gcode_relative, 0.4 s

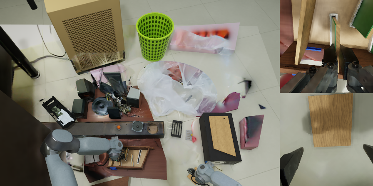R 232 -362 36, 0 0 -100, -71 -70 0, 94. L 327 156 77, -9 0 -100, 15 -99 -1, 6. Camera 74 -16 1528, 48 3 -88, 2 -100 -2

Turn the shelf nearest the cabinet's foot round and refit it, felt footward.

T1 G91 G1 X0.0 Y0.0 Z0.0 A0.0 B0.0 C0.0 S93.8
T2 G91 G1 X2.5 Y0.4 Z-4.9 A0.0 B-0.5 C0.1 S0.0
